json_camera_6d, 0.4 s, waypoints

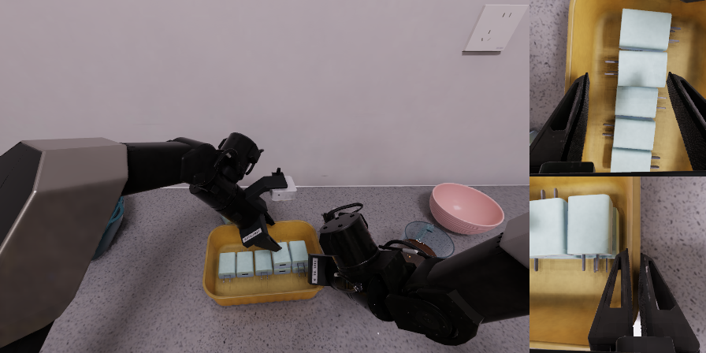R 115 169 468, -16 14 98, 98 8 15, 7. L 15 116 480, 57 58 59, 18 61 -77, 62. Camera 489, 0 -77 -64
{"right": {"position": [0.115, 0.169, 0.468], "rotation": [0.060, -0.986, 0.156, 0.985, 0.084, 0.152], "gripper": 0.007}, "left": {"position": [0.015, 0.116, 0.480], "rotation": [0.803, -0.544, -0.244, 0.179, 0.610, -0.772], "gripper": 0.062}}

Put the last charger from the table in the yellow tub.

{"right": {"position": [0.115, 0.169, 0.468], "rotation": [0.060, -0.986, 0.154, 0.985, 0.084, 0.153], "gripper": 0.001}, "left": {"position": [-0.081, 0.056, 0.558], "rotation": [0.665, -0.735, -0.129, 0.424, 0.514, -0.745], "gripper": 0.062}}
